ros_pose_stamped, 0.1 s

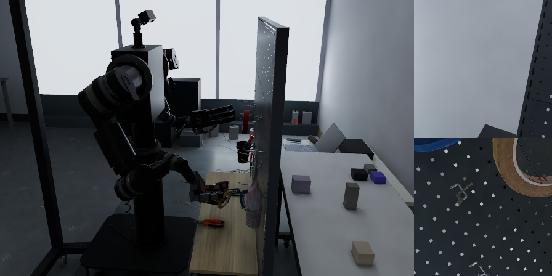R 433 -170 188, 59 -27 -76, 37 93 -4, 79, tips -40 87 159, 16 182 204, -13 194 170, -12 214 142. L 356 486 368, 79 1 -62, -62 -3 -79, 122, tips -34 -91 164, 69 -223 214, 65 -250 189, 61 -267 155. Camera 528 -1774 1075, -10 93 -34, 99 11 0
right_pose: {position: {x: 0.4330, y: -0.1696, z: 0.1876}, orientation: {x: 0.170, y: 0.924, z: -0.083, w: 0.333}}
right_gripper: {position: 0.0793}
right_thumb: {thumb_x: -0.0404, thumb_y: 0.0871, thumb_z: 0.1589}
right_index: {index_x: 0.0158, index_y: 0.1823, index_z: 0.2040}
right_middle: {middle_x: -0.0131, middle_y: 0.1941, middle_z: 0.1701}
right_ring: {ring_x: -0.0115, ring_y: 0.2138, ring_z: 0.1418}
left_pose: {position: {x: 0.3565, y: 0.4859, z: 0.3684}, orientation: {x: -0.647, y: 0.625, z: -0.311, w: 0.307}}
left_gripper: {position: 0.1220}
left_thumb: {thumb_x: -0.0344, thumb_y: -0.0910, thumb_z: 0.1641}
left_index: {index_x: 0.0688, index_y: -0.2227, index_z: 0.2140}
left_middle: {middle_x: 0.0650, middle_y: -0.2500, middle_z: 0.1886}
left_ring: {ring_x: 0.0611, ring_y: -0.2669, ring_z: 0.1551}

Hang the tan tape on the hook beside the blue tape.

right_pose: {position: {x: 0.4457, y: -0.1536, z: 0.2135}, orientation: {x: 0.091, y: 0.917, z: -0.124, w: 0.369}}
right_gripper: {position: 0.0784}
right_thumb: {thumb_x: -0.0404, thumb_y: 0.0871, thumb_z: 0.1590}
right_index: {index_x: 0.0158, index_y: 0.1825, index_z: 0.2041}
right_middle: {middle_x: -0.0133, middle_y: 0.1936, middle_z: 0.1696}
right_ring: {ring_x: -0.0120, ring_y: 0.2133, ring_z: 0.1415}
left_index: {index_x: 0.0685, index_y: -0.2227, index_z: 0.2140}
left_ring: {ring_x: 0.0607, ring_y: -0.2668, ring_z: 0.1551}
